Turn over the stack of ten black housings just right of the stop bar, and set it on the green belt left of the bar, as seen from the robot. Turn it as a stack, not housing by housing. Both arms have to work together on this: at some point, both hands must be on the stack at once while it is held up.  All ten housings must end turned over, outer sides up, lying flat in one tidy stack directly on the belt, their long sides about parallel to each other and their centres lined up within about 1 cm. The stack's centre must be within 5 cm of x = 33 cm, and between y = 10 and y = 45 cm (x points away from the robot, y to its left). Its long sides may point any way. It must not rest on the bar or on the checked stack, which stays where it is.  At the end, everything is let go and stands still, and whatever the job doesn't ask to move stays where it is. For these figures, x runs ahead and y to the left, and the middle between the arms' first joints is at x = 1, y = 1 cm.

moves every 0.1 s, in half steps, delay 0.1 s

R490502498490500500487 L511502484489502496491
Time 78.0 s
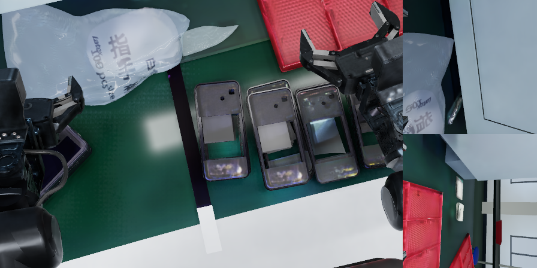C580 R544721336464523591593500537107e586691205 L433727312493557582600502507107e449693187

R479506494478500500488 L522504467479506494491
R465498494475498504479e520500524 L534494457477508494484e475496506
R456496495475498504485e526500535 L541496450475508494488e475496506
R466496496484496499491 L529496462482508497493
R464494496484498501485 L532496465483506495489
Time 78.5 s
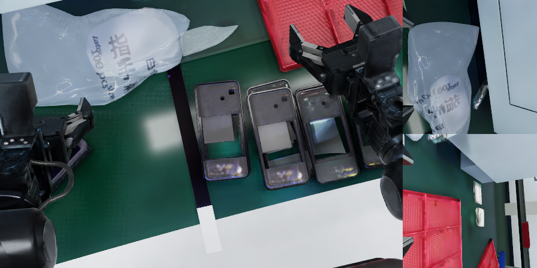C580 R538724334464540584593508536084e588691209 L441729302501573569600497502090e446693189

R463504492475500502487e501504541 L543502453475508494490
R464496498483498503491e511502540 L538496466483506495493
R469496501484496499486 L538496468483506495489
R465506494476498500487 L548502456475508492490e411478521
R465494500483500503491 L528504454474506496493e407474523
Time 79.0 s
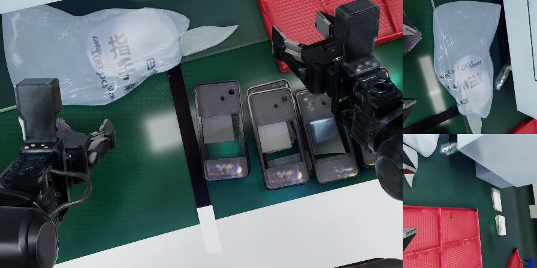C580 R530727331463557574593516534064e587692217 L451730293509582556600492497075e444693192

R467494502483500503485e488502545 L536502443468506495489e416474530
R466504496475500502487e487500555 L548502435463508492490e437480536
R473502502482498499491 L542502442467508492493e448482532
R469498503481500503485 L548506443465508492489e453482535
R464506496475500502487 L553512448463508494490e453480535
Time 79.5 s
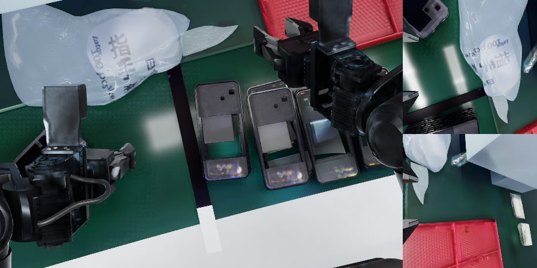C580 R522728329462569561592523531045e581693227 L461731283516591538599485494060e432689197

R469502501481500503492e482496544 L543516465474508496493
R469500503481500503486e488492547 L544514471478508496489
R474512500476500500487 L554512469475506494490e469480537
R469504501481500503491 L545512475478508496493e463476536
R467504501481500503485 L542514479482508499489
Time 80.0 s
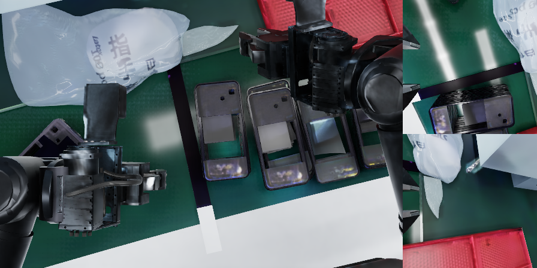C580 R514731327461580546592530526024e572692238 L475733273524596514597477493044e425686204

R465510494475500502487e470486546 L556514479480506497490
R466504498479500505492e487486542 L552510481485506495493e494490534
R475512502482500501488 L551512486494498499490e493492519
R472516497478500500489 L551514488499494504492
R470510495479498503500 L555510485500496502495
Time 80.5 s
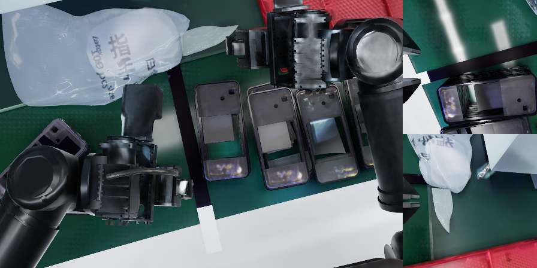C580 R507734325459587529591536519002e566689246 L487737269525597503597475495029e424684211

R476508500484498501500 L549508488500496500500
R478510498484500501500 L542508491500494500500e498496512
R480510499484500499500 L540508493498494502500e489490518
R486508500488498500500 L525506496499498504500
R488504500492498501500e514486527 L521504497502498502500
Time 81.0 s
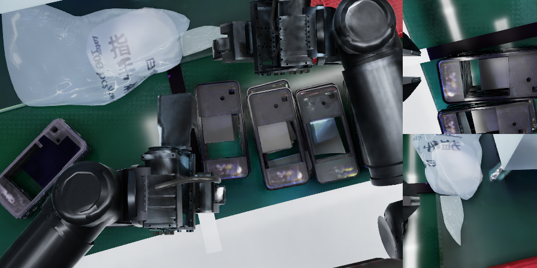C580 R502738324459590515591540513000e563685255 L498739267524597503597476501027e427685212

R490502500492500501500e518488525 L518504499502496500500
R498510500490498496500 L517504497500496500500e490492512
R496506499490498498500 L517504497498496500500e484488520
R494504501492500501500 L512502500500498502500
R492502501491500503500e514484525 L514502500502496502500
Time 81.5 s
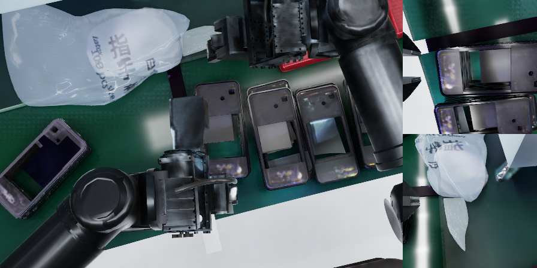C580 R500739323458591507591541510000e565682260 L502740267523597504597477504027e427685214

R494502501494500501500e522486524 L510502500
R506506503 L507500495e490492510
Le488490512
hold
hold
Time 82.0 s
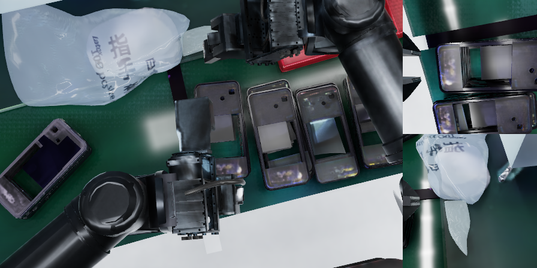C580 R499739323457590504590542509000e567680263 L504740267522597505597478506027e427684216

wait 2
R507514497 L506514503499500506500
R511528496498498500500 L511528506498498512500
R514550492 L517546507498498514500
R511560494496498499500e521486520 L515556507497498516500e527502529
R507540495e519484521 L510540504498498510500e514496527
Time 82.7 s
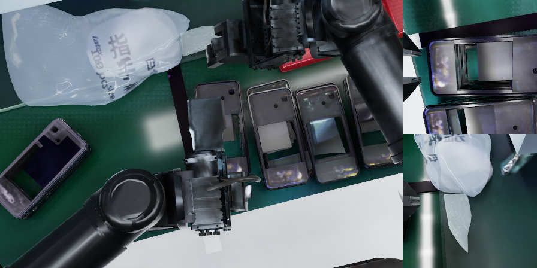C580 R500746323456590502590543509000e568679264 L506747268514599505599485507027e431686218

R512538500499496494500 L503534505500500510500
R502536502 L499536504500498512500
R500534500 L502536500498498510500
R498522498 L502524500499498506500
R498518498498498500500 L500520500499498508500e505494521
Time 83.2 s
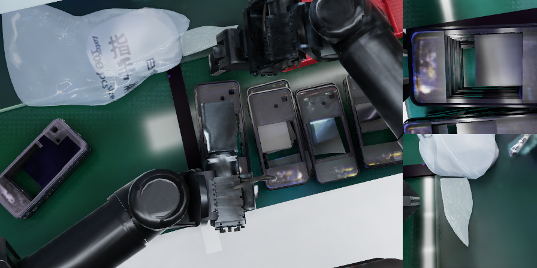C580 R501756323458591501590542510000e570676268 L506756269506600504599494509027e435686222

R498518500e497484518 L502518500499500508500e504492525
R496514501e499484518 L500518502501502508500
R504514501 L500514502499500506500
R504514501 L500514500
R502514500 L500514500
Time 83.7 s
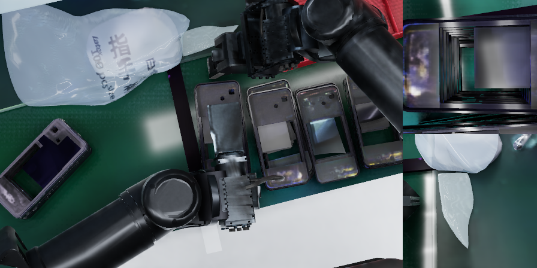C580 R501760322458591500590542510000e569674270 L506760269500600503600499509027e437685225

R498514500 L500514500e495492515
R496508497 L502508500e495492515
R499506496 L495504503
R501506494e499494506 L496504501
R501506494 L496504499
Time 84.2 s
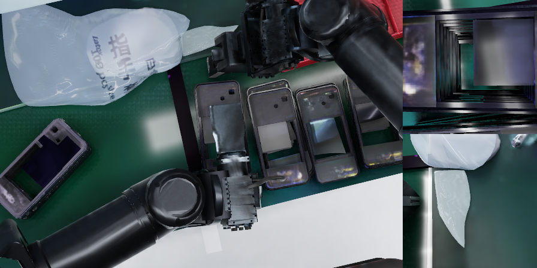C580 R500761323457590500590543510000e568674271 L507761269500600503600499509027e437684227

R507506497 L496504499
R506506499 L496504499
R507506497 L496504499
R505504497 L496504499
R505504497 L496504499
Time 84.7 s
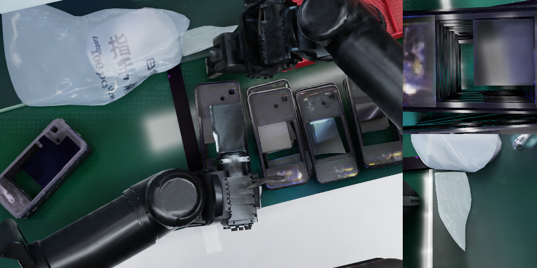C580 R500761323457590500590543510000e569673272 L507761269500600503600499509027e437684227

R505506497 L496504499
R505506497 L496504499
R505504497 L496504499
R505504497 L496504499
R503502492498498500500 L496498499
R504498487 L496494499
R504498478 L498494500
R500498474498500502500 L500496502
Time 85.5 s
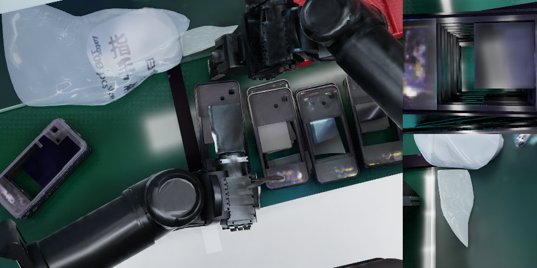C580 R501761322458591500590542511000e570674271 L507761269500600503600500509027e437684227

R498500477496500501500 L501500508e495490517
R497500483 L502502513e496488524
R496498487 L495502517508500501500
R496498489e510496504 L497502516512500502500
R496498489e511496506 L500500514506500501500
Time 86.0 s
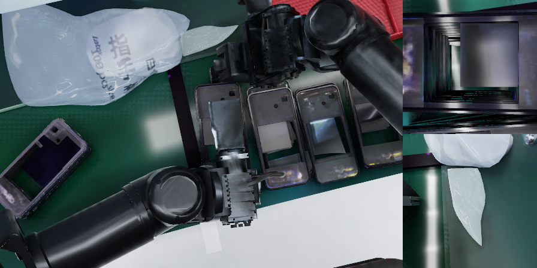C580 R502761318458591499590542509000e572676269 L507761271500600506600500510027e436683230

R499500492 L500498514
R497494493 L500492512
R495486493 L500484512e491488517
R489478492 L496476510e485484516
R483472491 L488472510
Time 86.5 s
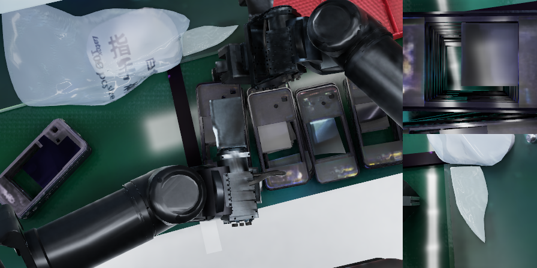C580 R503760318459591499591540510000e574676269 L507760272500600506600499509027e435682231

R468474484 L473476502
R457478480 L462478498
R436484473 L443486490
R425488467 L434492485
R442492472497500504500e482500501 L453496492e457480491
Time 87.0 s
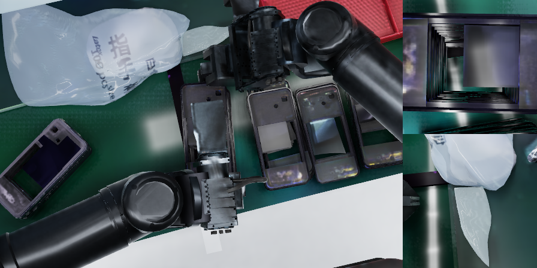C580 R495756315460591499591540509000e572677267 L498756269500600507600500509027e427679229

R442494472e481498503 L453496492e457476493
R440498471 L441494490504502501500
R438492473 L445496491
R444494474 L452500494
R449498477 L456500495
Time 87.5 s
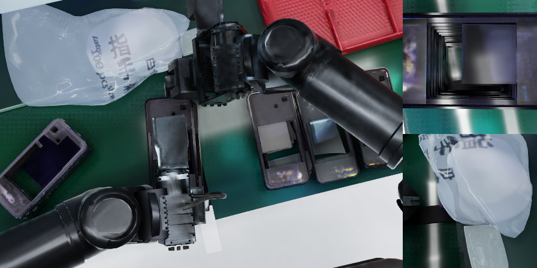C580 R482756311459591499591541508000e565677267 L486756264500600507600500508027e415674224

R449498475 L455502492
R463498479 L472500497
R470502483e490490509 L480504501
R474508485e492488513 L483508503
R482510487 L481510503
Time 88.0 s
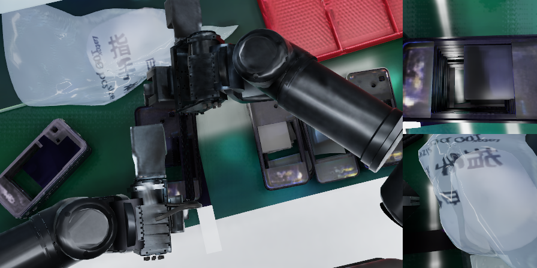C580 R474757308458591499591542508000e560677267 L479757261500600507600499508027e410671220

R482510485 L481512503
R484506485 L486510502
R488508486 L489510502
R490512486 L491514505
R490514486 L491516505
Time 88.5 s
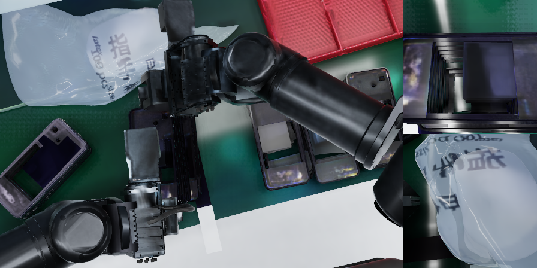C580 R472759307458591499591542508000e557675268 L477759261500600507600499508027e409671219

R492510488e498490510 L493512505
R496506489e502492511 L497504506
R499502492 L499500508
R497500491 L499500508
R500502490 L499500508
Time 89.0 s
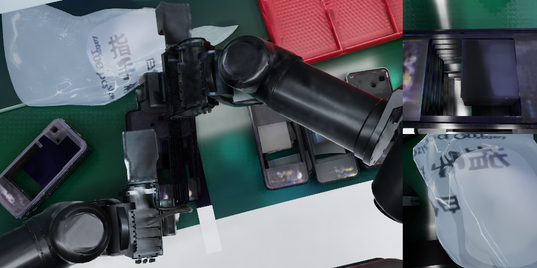C580 R471761307458591499590542508000e556674269 L476761261500600507600500508027e410671219

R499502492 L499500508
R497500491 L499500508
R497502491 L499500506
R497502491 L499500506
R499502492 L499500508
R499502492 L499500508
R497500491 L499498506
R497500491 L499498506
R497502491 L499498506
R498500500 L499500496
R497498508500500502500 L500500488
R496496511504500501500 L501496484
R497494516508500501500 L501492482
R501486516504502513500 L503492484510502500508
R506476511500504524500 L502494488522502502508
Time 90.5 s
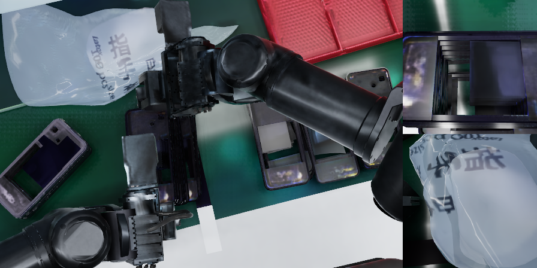C580 R471760308457590501590543510000e558674269 L476760260499599511600500509027e409671217

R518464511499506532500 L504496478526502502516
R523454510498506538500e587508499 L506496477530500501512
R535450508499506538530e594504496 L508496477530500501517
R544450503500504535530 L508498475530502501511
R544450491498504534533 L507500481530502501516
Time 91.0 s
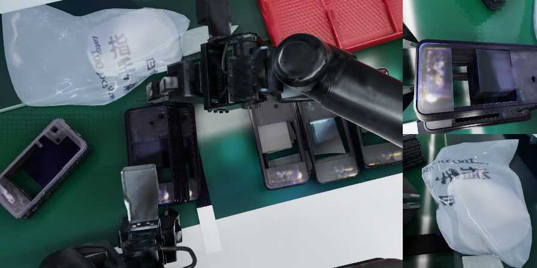C580 R477751310432573502573568507015e576676268 L475758261496591540600501509049e407672207

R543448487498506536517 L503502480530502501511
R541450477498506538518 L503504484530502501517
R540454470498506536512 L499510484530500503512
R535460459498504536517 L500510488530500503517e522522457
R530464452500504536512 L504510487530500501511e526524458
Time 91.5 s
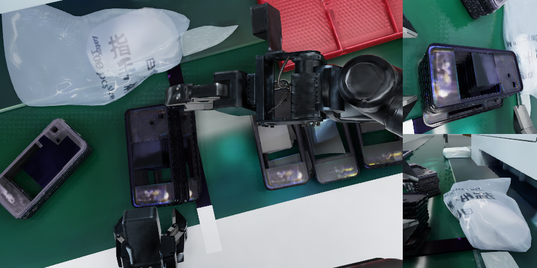C580 R487739304412547504548588503050e595678259 L475756261494573568600500508073e408674198

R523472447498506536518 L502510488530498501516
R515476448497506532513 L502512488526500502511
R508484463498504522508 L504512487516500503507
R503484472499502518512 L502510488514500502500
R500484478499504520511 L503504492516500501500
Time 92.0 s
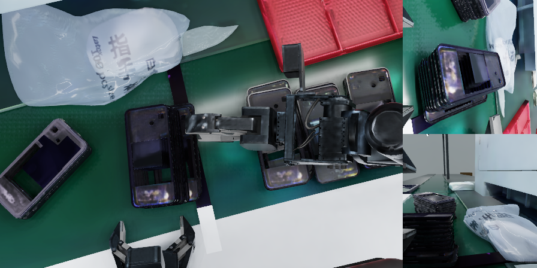C580 R491734292403523506523597501071e605679249 L475757261493553584600500508091e414679192

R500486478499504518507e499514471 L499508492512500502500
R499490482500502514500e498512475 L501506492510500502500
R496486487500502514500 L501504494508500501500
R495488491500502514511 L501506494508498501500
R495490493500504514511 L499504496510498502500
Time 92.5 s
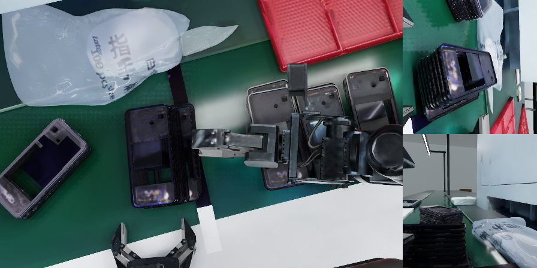C580 R492732286401510507510599501081e605681244 L476757261493543590600500508091e418682190

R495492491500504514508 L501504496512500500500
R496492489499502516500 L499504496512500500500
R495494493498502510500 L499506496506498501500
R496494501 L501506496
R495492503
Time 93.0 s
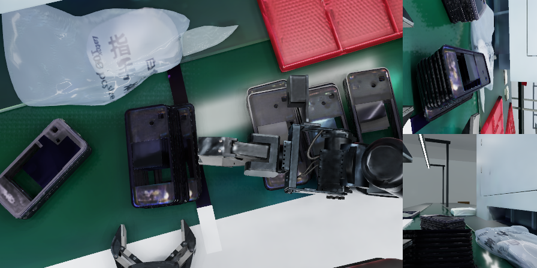C580 R491732284400501509501600500090e604683242 L476757261492534594600500508091e422684190

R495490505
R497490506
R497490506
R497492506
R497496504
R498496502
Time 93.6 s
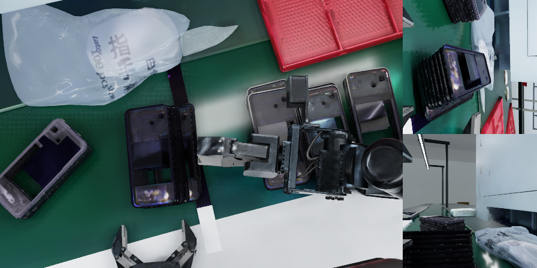C580 R491731284400501509501600500090e604683242 L476757260492534594600500508091e423685189

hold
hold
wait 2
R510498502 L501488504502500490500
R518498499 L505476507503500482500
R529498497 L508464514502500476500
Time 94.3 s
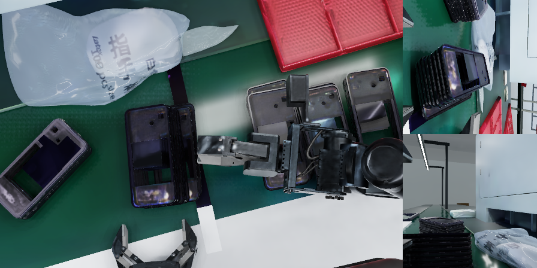C580 R492730284400500509500600500090e604683241 L476756261493534594599495509091e422684189

R534498494 L509458520503498472500
R531498495 L507460530504498476500
R523500494 L502468535503500484500
R513500494 L498480524503500492500
R505502495 L496490526
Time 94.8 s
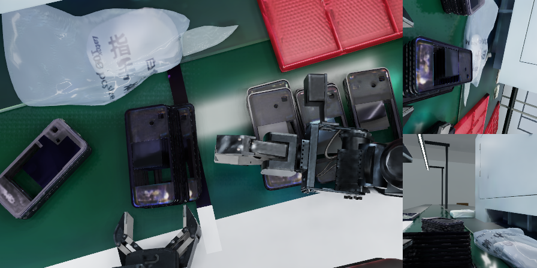C580 R498729284400500509500600500090e609680241 L478748266498534594597477510091e419683190

L497496528
L497496530
L499496520
L501496516
L499498516
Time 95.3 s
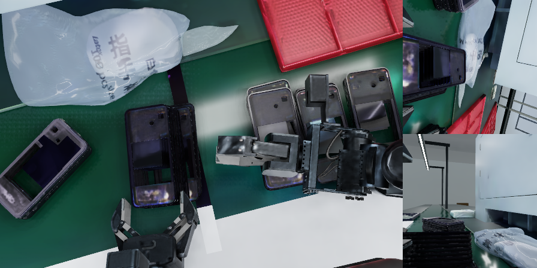C580 R498729284400500509500600500090e609680241 L477748271498533594597476510091e419683192

L501496518
L499498516
L500498510500502500475
L499498506500502500475
L499496504502502500482e501500492
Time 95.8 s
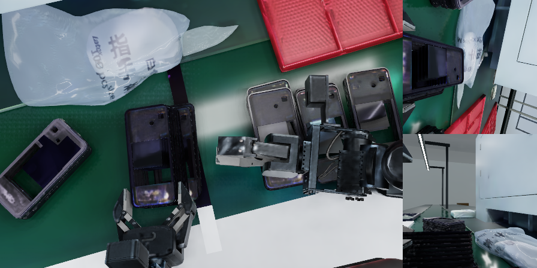C580 R498729283400500509500600500090e609680241 L477748274499533594597476510079e419683194

L500498502502500502493e501500492
L498500498500500500493
L500500498500500500493
L506498501
L510496502
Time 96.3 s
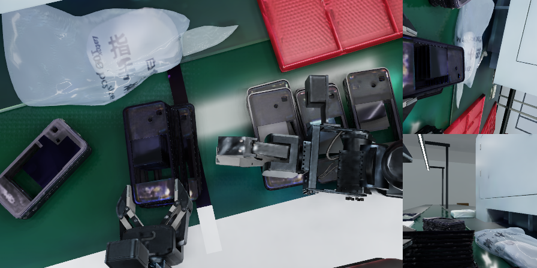C580 R498729283400500509500600500090e609680241 L477747274499533594597476510074e419683193

L510496502
L508496501
L504498503500500500517
L502498502500500500517
L502498500500500500512
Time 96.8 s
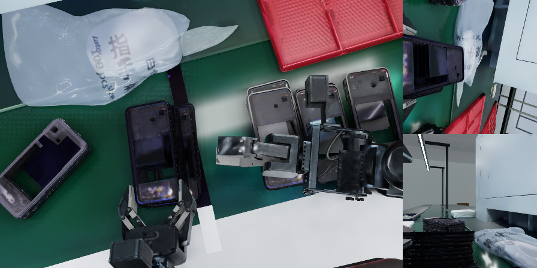C580 R498729283400500509500600500090e609680241 L478747274499533594597477510081e420683193

hold
hold
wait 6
L502514498
L505524495
L505522495
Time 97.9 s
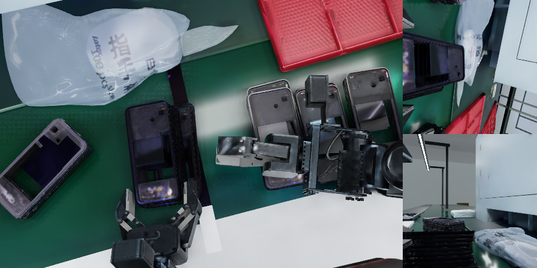C580 R498729283400500509500600500090e609680241 L479748274499533594597477510089e421684193

L503520496
L502518498
L502518498
L502516500
L502512500
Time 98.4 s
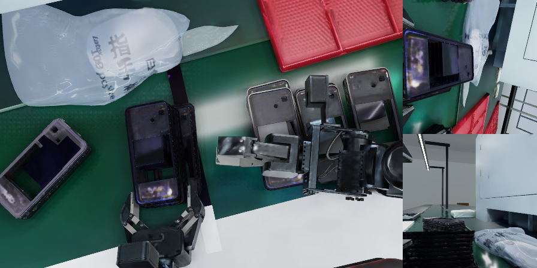C580 R498729283400500509500600500090e609680241 L480752273499533594597477510089e424686193

L500512500
L502514500
L500512500
L500506500500498500470
L498502500500498500470
